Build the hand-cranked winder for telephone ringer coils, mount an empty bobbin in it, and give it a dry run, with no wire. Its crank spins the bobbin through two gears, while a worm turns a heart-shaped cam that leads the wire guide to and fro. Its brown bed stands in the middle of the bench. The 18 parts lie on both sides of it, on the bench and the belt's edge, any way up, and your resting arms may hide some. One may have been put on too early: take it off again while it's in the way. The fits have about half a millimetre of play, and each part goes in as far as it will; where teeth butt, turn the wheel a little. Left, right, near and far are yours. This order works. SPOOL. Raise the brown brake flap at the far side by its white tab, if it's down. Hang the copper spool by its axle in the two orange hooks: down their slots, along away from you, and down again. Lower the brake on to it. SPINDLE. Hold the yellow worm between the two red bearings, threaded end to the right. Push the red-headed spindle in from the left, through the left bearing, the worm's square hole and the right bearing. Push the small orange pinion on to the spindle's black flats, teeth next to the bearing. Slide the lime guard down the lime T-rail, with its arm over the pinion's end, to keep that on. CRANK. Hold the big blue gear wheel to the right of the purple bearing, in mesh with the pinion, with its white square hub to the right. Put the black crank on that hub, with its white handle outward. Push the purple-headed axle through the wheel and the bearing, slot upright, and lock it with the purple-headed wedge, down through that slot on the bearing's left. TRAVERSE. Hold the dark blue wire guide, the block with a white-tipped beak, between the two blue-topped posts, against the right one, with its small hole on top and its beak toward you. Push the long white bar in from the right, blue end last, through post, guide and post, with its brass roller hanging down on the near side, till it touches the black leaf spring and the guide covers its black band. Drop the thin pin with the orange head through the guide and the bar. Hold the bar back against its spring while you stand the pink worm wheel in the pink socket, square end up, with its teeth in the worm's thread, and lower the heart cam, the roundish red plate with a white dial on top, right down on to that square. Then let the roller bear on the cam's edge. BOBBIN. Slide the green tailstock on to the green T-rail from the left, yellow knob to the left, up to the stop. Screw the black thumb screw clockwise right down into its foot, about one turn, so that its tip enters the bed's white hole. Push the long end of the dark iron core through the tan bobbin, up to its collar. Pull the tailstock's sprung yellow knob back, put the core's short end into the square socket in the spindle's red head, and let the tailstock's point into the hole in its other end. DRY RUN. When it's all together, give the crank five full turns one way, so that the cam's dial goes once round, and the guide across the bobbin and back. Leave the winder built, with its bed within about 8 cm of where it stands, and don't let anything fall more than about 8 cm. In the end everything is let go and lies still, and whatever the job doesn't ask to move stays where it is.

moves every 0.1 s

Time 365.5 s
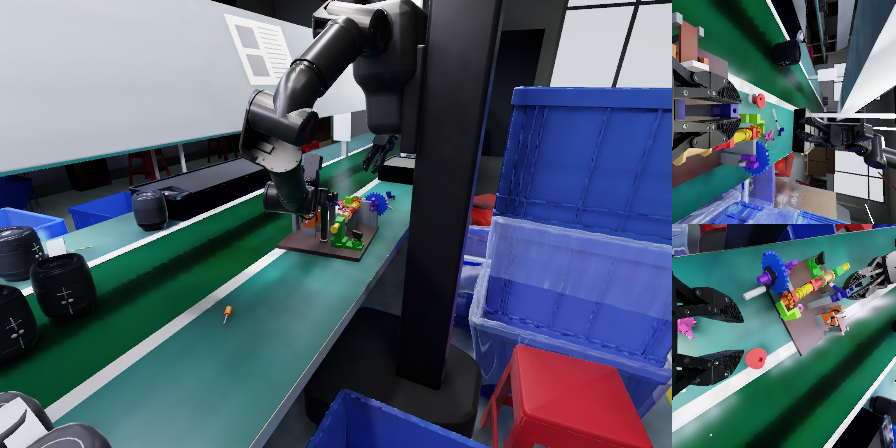C523 R531591607453581464438499579039e593461638 L494595537531528591595500467020e475520420

R516516510495515504500
R523522515493522507500
R535531520492527507500
R540536522491530507500
